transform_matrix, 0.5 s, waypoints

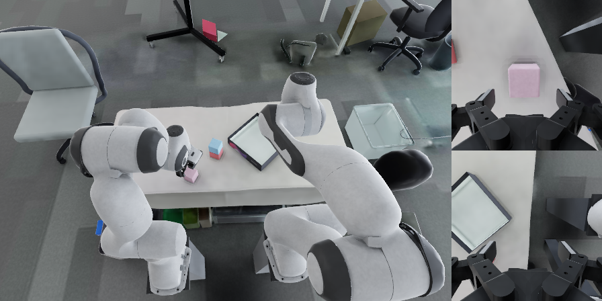R 324 -247 403, -2 1 -100, -100 -1 2, 85. L 394 167 116, -1 1 -100, -86 51 1, 85. Camera -162 -6 1209, 51 -2 -86, -8 -100 -2
right matrix: 0.012 -1.000 -0.016 0.324 -1.000 -0.012 0.008 -0.247 -0.008 0.016 -1.000 0.403; gripper: 0.085
left matrix: -0.513 -0.858 -0.006 0.394 -0.858 0.513 0.005 0.167 -0.001 0.008 -1.000 0.116; gripper: 0.085

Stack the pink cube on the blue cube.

left matrix: -0.512 -0.859 -0.001 0.393 -0.859 0.512 -0.002 0.168 0.002 0.000 -1.000 0.111
